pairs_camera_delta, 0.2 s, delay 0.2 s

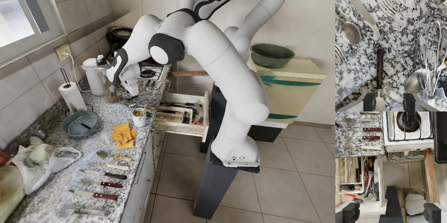R 112 -465 1124, -1 75 66, 23 -64 73, 75. L -249 -123 1070, 0 73 68, 62 54 -57, 31. Camera 694, 0 -75 -67

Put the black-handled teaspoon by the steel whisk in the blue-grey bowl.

R: position x=-1 y=+0 z=-1 rotation rx=+0.0 ry=+0.0 rz=-0.1 grip=+2 | L: position x=-15 y=+1 z=+19 rotation rx=-1.4 ry=+0.4 rz=+0.3 grip=+3
